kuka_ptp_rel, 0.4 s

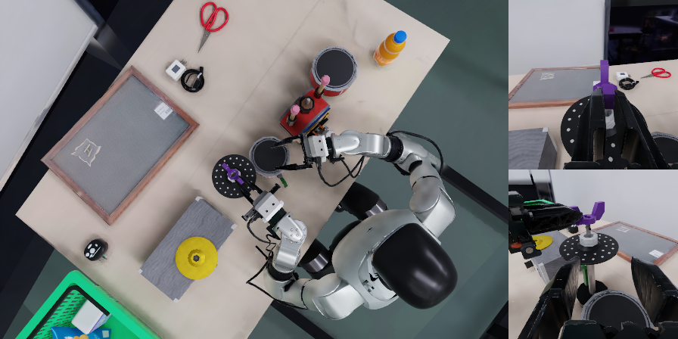R joints -31 -31 20 -25 46 35 14, 317 25 205, 51 86 -9, 86 -51 0, 50. L joints -22 29 -9 -52 -60 55 65, 330 133 224, 99 8 -7, 8 -100 0, 9. Camera 257 149 1194, 7 -6 -100, -66 -75 0

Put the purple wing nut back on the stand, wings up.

R: GRIP(50.4)
L: PTP_REL {A1 2.88, A2 0.21, A3 -2.32, A4 0.53, A5 4.97, A6 -3.33, A7 -2.88}
L: GRIP(0.0)
